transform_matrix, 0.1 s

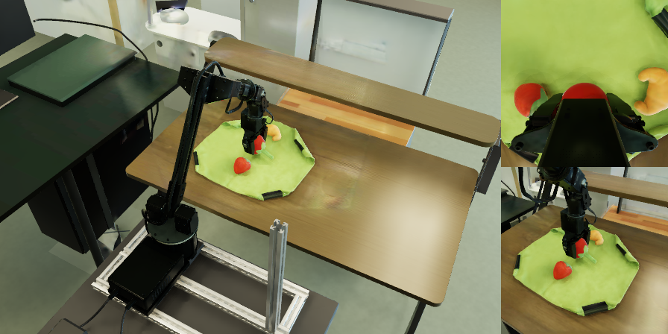R 374 29 37, -2 0 -100, 100 -3 -2, 50. Camera -438 -429 858, 62 36 -70, 50 -86 0
matrix: 0.032 0.999 -0.021 0.374 0.999 -0.032 0.004 0.029 0.003 -0.021 -1.000 0.037; gripper: 0.050

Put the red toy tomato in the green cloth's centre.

matrix: -0.010 1.000 -0.021 0.377 1.000 0.010 0.004 0.035 0.004 -0.021 -1.000 0.031; gripper: 0.009
